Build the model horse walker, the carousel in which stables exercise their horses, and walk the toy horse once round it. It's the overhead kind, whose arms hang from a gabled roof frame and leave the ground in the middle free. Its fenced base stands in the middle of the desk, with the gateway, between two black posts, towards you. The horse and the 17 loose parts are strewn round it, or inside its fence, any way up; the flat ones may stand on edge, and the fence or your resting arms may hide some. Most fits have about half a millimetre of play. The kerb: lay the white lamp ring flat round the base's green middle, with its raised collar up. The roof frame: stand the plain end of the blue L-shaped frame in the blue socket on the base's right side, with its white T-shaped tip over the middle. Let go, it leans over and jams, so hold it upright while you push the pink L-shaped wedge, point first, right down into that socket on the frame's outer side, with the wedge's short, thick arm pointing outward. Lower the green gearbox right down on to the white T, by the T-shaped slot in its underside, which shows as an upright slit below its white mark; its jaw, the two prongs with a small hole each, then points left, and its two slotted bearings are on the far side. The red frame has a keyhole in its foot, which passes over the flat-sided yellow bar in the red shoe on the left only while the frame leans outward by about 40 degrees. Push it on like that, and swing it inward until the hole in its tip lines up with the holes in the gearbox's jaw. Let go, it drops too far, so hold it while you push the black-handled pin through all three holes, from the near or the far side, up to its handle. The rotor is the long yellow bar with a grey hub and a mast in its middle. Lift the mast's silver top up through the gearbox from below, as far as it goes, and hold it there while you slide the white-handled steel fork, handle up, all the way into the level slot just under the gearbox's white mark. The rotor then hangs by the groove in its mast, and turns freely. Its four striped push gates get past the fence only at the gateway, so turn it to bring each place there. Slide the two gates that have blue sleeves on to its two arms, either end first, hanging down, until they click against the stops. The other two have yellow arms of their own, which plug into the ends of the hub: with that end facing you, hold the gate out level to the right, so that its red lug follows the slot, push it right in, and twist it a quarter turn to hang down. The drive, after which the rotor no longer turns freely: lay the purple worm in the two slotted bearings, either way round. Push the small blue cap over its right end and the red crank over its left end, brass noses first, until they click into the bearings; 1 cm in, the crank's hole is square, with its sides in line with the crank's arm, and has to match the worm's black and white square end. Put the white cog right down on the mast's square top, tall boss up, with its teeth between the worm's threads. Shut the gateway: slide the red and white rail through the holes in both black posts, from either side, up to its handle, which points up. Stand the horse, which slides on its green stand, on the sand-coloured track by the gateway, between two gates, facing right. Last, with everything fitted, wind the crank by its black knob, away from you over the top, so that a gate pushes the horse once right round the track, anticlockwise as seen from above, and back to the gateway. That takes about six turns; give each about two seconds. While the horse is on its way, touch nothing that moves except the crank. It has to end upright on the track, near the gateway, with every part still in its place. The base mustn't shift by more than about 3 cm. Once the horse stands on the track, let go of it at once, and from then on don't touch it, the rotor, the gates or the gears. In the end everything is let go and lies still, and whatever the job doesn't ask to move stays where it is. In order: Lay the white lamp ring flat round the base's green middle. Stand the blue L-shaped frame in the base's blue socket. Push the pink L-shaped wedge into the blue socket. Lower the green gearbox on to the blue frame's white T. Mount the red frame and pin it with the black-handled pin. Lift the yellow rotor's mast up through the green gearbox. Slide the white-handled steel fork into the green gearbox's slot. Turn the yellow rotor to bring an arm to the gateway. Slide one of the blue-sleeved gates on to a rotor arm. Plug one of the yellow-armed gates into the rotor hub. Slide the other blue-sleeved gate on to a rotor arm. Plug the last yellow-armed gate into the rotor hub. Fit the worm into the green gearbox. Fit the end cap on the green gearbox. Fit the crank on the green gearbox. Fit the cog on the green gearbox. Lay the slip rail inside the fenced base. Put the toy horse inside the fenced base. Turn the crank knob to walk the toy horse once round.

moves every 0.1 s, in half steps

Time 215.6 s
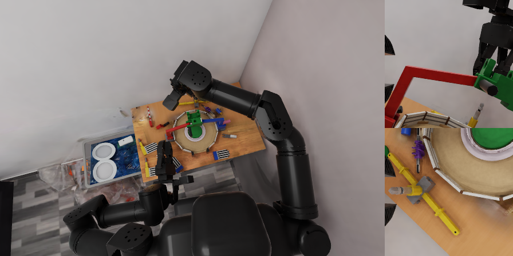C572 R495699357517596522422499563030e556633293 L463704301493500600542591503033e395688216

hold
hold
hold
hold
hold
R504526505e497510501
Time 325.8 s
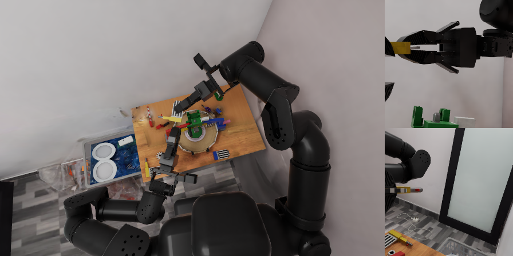C572 R479663320418530451514593534004e560612286 L480675308524477594512597520030e394680226

L495524504486502503500e491502466
L495528504484502502500
L496522502487502501500
L496518500488502500500
L495524497488504500500
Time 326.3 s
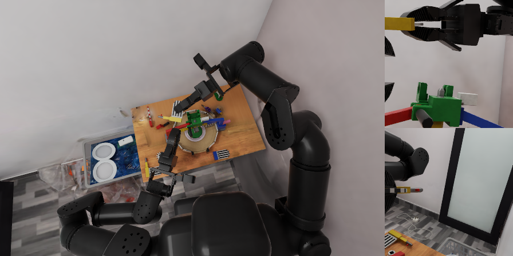C572 R479663320418530451514593534004e560612286 L479682309526489596511599508030e392680221

L492524497487502501500
L492524497486502500500
L495524497486502500500
L493520496488502500500e492492476
L494522494487502499500e491490473
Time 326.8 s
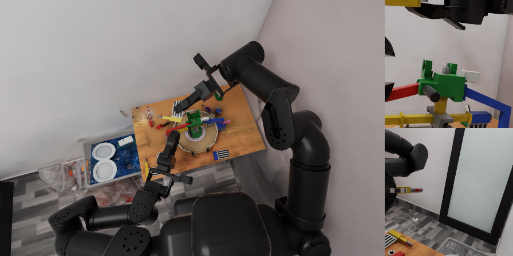C572 R479663320418530451514593534004e560612286 L477690308528503596511599494030e389676216

L490526493485502497500
L493524493487502499500
L490520493488502500500
L496512495491502499500
L494508494494500498500
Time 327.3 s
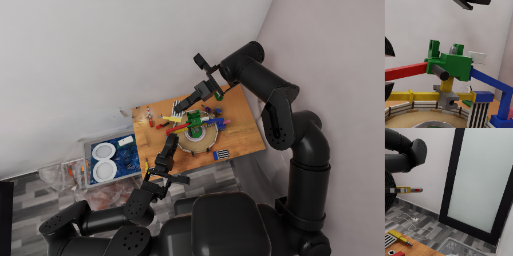C572 R479663320418530451514593534004e560612286 L476696306530514594512598482030e387672211

L493518488489502498500
L491522487487502499500
L489520491487500499500
L493520488486502496500
L491520487486502496500
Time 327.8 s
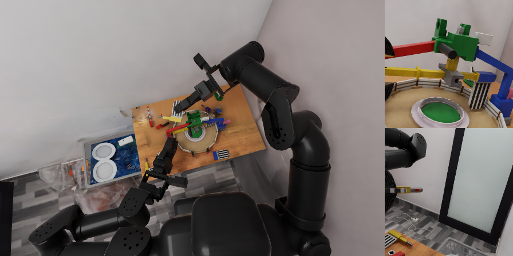C572 R479663320418530451514593534004e560612286 L474703303532526591514594468030e385667207

L490516486488500497500
L491516485488500497500
L491516485486502496500
L490514486488502497500
L487512487488500497500
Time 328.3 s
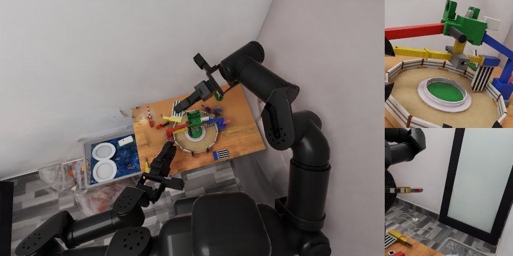C572 R479663320418530451514593534004e560612286 L472708299534535587517589458030e384661203

L486516484486498496500
L486514484487500494500
L490514482487500494500
L488512490491498496500
L490508486489500495500
